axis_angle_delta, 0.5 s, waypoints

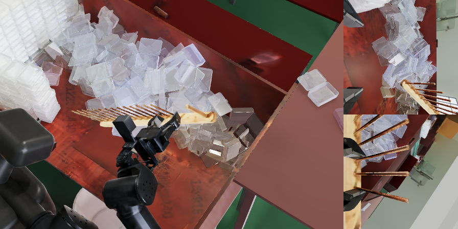R 467 -140 394, 96 25 -10, 26 -78 57, 61. L 248 233 152, 94 -14 -31, -15 -99 -1, 107. Camera -42 -631 1457, 41 38 -83, 69 -73 0

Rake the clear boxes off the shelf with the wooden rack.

right position: 5.8 -4.3 14.3; rotation: -0.74 -0.67 -0.05 24.2; gripper: 1.9
